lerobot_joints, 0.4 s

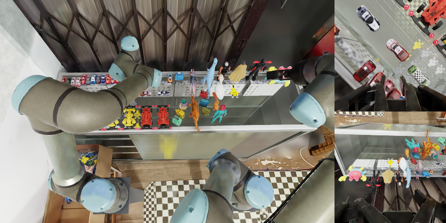R joints 45 -126 110 -96 -71 -41, 379 -368 436, 48 0 -88, -1 100 -1, 87. L joints 68 -63 101 -128 -90 -69, 606 200 52, 0 0 -100, -73 68 0, 33. Camera -13 55 1033, 40 -2 -92, -2 -100 1
{"right_j1.pos": 45.2, "right_j2.pos": -126.2, "right_j3.pos": 109.9, "right_j4.pos": -96.0, "right_j5.pos": -70.5, "right_j6.pos": -41.0, "right_grip.pos": 100, "left_j1.pos": 67.9, "left_j2.pos": -63.0, "left_j3.pos": 100.9, "left_j4.pos": -128.3, "left_j5.pos": -90.3, "left_j6.pos": -68.5, "left_grip.pos": 37}

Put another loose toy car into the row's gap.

{"right_j1.pos": 45.2, "right_j2.pos": -126.2, "right_j3.pos": 109.9, "right_j4.pos": -96.0, "right_j5.pos": -70.5, "right_j6.pos": -41.0, "right_grip.pos": 100, "left_j1.pos": 69.6, "left_j2.pos": -67.0, "left_j3.pos": 107.3, "left_j4.pos": -130.9, "left_j5.pos": -90.0, "left_j6.pos": -93.7, "left_grip.pos": 37}
